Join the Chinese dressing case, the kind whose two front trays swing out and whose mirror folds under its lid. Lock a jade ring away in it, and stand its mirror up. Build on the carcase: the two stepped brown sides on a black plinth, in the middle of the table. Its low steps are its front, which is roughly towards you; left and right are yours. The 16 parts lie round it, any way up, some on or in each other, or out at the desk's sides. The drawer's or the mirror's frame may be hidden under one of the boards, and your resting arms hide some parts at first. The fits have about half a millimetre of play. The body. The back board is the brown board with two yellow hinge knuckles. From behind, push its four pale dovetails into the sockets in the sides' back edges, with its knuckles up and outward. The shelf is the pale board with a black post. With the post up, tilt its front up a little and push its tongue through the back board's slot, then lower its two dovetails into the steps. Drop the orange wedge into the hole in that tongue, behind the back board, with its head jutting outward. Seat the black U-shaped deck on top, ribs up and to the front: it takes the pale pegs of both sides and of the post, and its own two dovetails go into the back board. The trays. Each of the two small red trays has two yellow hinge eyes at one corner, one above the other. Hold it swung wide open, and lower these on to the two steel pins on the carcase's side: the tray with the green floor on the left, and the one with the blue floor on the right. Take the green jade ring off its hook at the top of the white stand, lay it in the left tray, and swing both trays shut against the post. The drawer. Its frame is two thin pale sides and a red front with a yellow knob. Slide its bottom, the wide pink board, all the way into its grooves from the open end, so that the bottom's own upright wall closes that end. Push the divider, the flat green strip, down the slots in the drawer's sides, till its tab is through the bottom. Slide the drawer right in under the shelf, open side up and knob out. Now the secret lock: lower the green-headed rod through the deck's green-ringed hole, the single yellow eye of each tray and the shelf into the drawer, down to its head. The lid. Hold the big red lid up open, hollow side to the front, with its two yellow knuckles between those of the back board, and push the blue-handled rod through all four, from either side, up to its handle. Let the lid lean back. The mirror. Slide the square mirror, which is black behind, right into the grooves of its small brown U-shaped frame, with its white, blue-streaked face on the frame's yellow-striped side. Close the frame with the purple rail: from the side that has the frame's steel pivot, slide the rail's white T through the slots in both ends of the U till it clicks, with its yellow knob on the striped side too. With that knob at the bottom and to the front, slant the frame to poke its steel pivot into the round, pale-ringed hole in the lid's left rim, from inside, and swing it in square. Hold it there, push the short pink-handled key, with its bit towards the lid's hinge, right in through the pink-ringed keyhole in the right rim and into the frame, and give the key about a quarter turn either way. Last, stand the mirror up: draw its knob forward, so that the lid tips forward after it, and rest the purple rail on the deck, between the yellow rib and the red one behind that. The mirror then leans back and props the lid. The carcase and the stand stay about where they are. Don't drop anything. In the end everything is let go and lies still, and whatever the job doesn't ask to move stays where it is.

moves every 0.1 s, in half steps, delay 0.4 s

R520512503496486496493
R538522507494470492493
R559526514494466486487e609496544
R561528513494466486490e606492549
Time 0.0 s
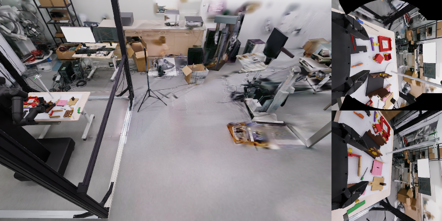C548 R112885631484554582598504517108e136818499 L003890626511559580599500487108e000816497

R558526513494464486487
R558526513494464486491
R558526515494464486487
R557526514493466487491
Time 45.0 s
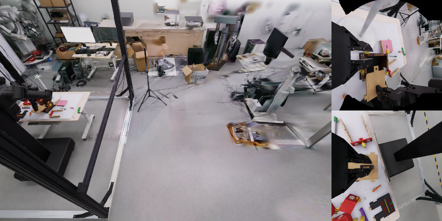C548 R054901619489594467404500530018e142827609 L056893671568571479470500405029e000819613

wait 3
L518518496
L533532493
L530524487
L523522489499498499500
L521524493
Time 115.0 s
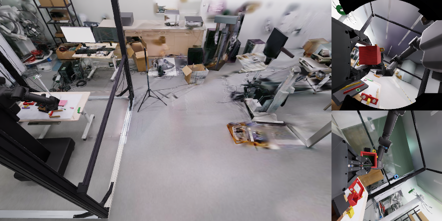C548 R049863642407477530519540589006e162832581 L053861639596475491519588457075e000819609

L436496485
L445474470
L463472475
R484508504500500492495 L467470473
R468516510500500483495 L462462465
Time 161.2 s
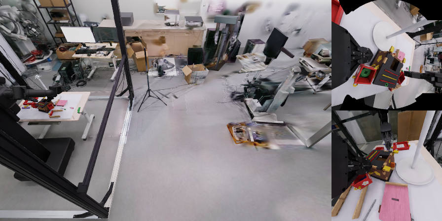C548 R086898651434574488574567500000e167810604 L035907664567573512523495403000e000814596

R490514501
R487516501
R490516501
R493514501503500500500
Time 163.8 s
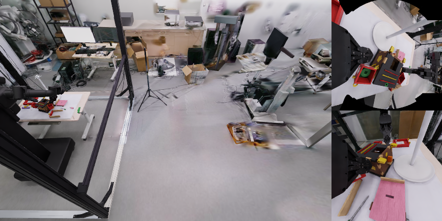C548 R087906650433573489573568504000e164813604 L035907664567573512523495403000e000814595

R494502446 L494500449
R484502451 L501500448
R472500460 L510500453
R470500470 L513502459
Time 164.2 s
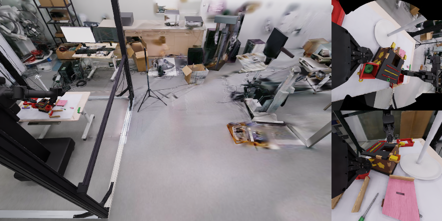C548 R090906640433573489573568504000e171812597 L033906657567573513523495403000e000812591

R476500479 L511500469
R480502489 L511500477
R482502496 L511500483
R483502497 L511500486
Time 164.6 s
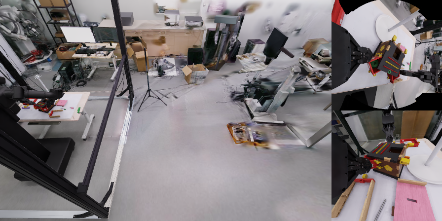C548 R085906633433574489574568504000e174813593 L035906648567573513523496403000e000811587

R487502496e492514497 L510500487
R489502497e492514497 L508500489
R487500499 L508500489
R492500500 L507500490
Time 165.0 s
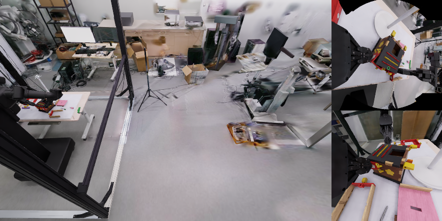C548 R080906631433574489574568504000e173814593 L038906644567573513523495403000e000811586

R490498501 L510500490
R486496503 L513500490
R486496503 L513500490
R487494501 L511498489
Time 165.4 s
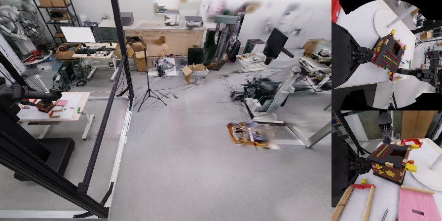C548 R079906631434574489575567504000e172816592 L039906644567573513524496403000e000811586

R489494503 L511498489
R489494503 L511498489
R489494503 L511498489
R489494503 L511498489
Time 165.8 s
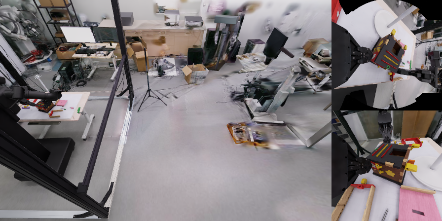C548 R079907631435575489575566504000e172816593 L039907644566574514524496403000e000811586

R489494503 L511498489
R489494503 L510498490
R489494503 L510498490
R489494503 L511498489
R489494503 L511498489
R489494503 L510498490
R489494503 L510498490
R489494503 L510498490
R489494503 L510498490
R487494501 L508498491
R487492501 L506496491
R484492504 L510496490
R482492504 L517496489
R479492504 L518496487
R482492504 L518496487
R482490504 L517496489
R482490504 L517496489
R482490504 L517496489
R482490504 L517496489
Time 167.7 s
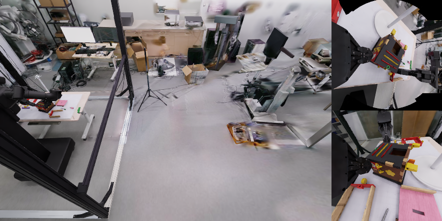C548 R079907631435575489576565504000e172816593 L039907644566574514525497403000e000811586

R482490504 L517496489
R482490504 L516496487
R482490504 L516496487
R482490504 L517496489
R482490504 L517496489
R482490504 L516496487
R482490504 L516496487
R482490504 L517496489
R482490504 L517496489
R482490504 L516496487
R493480499 L494478489
R503470492 L473460493
R513464487 L470460485503490500500
R524470490 L469470486509474506500
R523486494 L480480463507470504500
R511496497 L486484460510468504500
R504500499 L506500458509466506500
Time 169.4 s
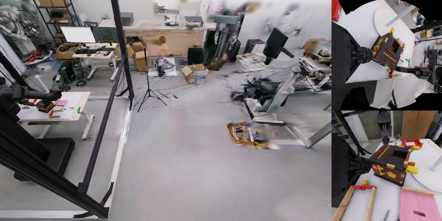C548 R079903629433573489574568504000e174814591 L036901642566573516527497404000e000808583

R504500501 L525514457507466504500
R504500501 L544524462504474501500
R504502501 L548528469501482501500
R504502501 L540524480503486503500
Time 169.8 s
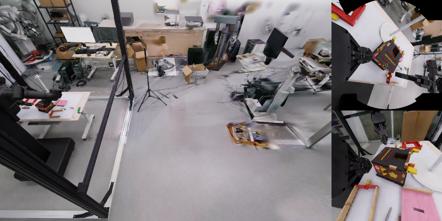C548 R081901628433573489574568504000e176812590 L034898637557573537550505413000e000805576

R504502501 L531520486503488503500
R504500501 L523518489501490501500e521536490
R504500501 L510512493e511522489
R504502501 L504508504
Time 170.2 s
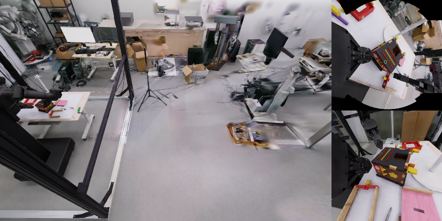C548 R081901628433573489574568504000e176812590 L042903631549572549563509423000e000813575

L504506516501496501500
L506506517
L506506514501496501500
L503506511
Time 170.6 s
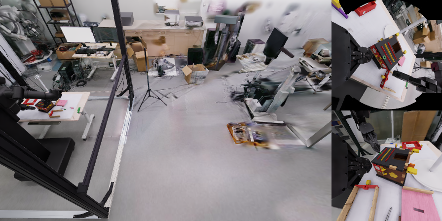C548 R081901628433573489574568504000e176812590 L046905629547572551566509425000e000819575

L501502513
L497502517
L496500516
L496500510
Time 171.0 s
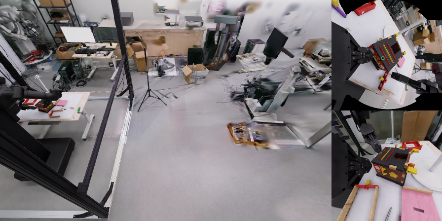C548 R081901628433573489574568504000e176812590 L049906631546572552568510427000e000821575

L494500509
L494500509
L496500507
L496500507
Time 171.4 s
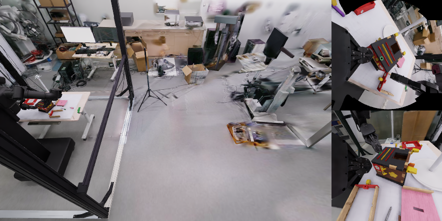C548 R081901628433574489574567504000e176812590 L049906632546572552568510427000e000820575

L494500509
L493500507
L493500507
L493500507
L494500509
L494500509
L494500506
R508504503511488503514 L482488484
R518508504521476504506 L470476462
R524510507524474504505 L476484468
R521508510525476506500 L491498486
R518508507525476503500
R518508504525476503500
R518508501525474506500
R521510501524474504500
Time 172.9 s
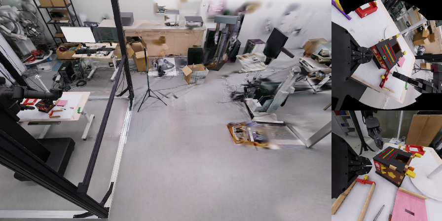C548 R087904630433573490568566531004e177810589 L046903627546572552568510427000e000818573

R520512500524474504505
R518512499524474504505
R520514497523474506506
R520514497523474506500
